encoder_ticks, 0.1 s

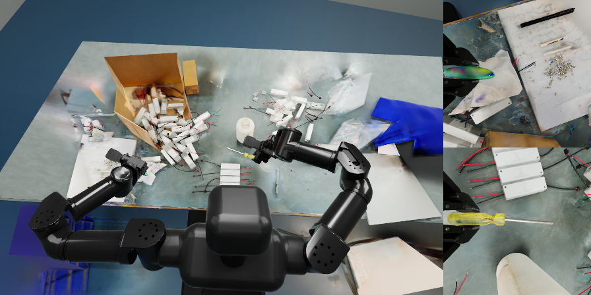R joints -83 -41 112 -102 -64 46 15, 435 -128 70, 9 28 -95, 96 -27 1, 21. L joints -57 93 -91 -126 156 -21 65, 314 447 110, 8 19 -98, 93 -36 1, 20. Camera 37 37 1213, 36 1 -93, 5 -100 1
1098,1578,3317,887,1324,2575,2216,21,1401,3103,1013,616,3828,1811,2784,20

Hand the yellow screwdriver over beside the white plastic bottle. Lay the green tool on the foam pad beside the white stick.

1142,1624,3246,928,1187,2634,2082,0,1399,3129,1013,657,3868,1815,2768,0
